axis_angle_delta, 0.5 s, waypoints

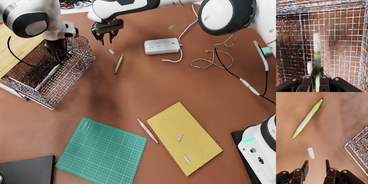R 589 29 83, 0 11 -99, -28 96 10, 40. L 477 253 90, 5 24 -97, -55 -80 -23, 12. Camera -133 -55 716, 53 -5 -85, -13 -99 -3

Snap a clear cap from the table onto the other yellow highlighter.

right position: 0.5 -0.3 -1.0; rotation: -0.94 -0.28 -0.17 2.3; gripper: 3.9
left position: 1.3 0.6 -2.9; rotation: 0.59 -0.77 0.23 2.9; gripper: 0.0
